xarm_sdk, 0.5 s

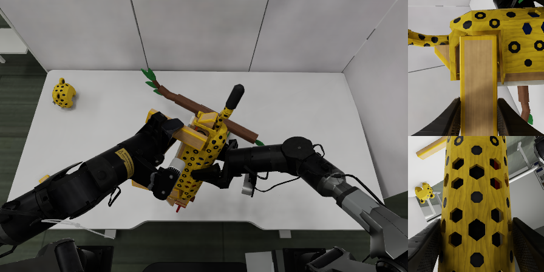R 215 -1 257, 4 92 -40, -87 23 44, 62. L 241 55 377, 68 -54 -50, -35 35 -87, 31. Camera 4 -2 856, 43 -1 -90, 2 -100 2
right.set_servo_cartesian([214.9, -0.8, 257.1, 132.3, 53.6, -146.5])
right.set_gripper_position(536)
left.set_servo_cartesian([241.5, 55.1, 376.7, -119.8, 2.7, -130.1])
left.set_gripper_position(267)

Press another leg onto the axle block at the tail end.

right.set_servo_cartesian([209.8, 0.6, 260.1, 132.4, 53.8, -146.1])
right.set_gripper_position(183)
left.set_servo_cartesian([241.5, 55.2, 376.6, -119.8, 2.6, -130.1])
left.set_gripper_position(0)
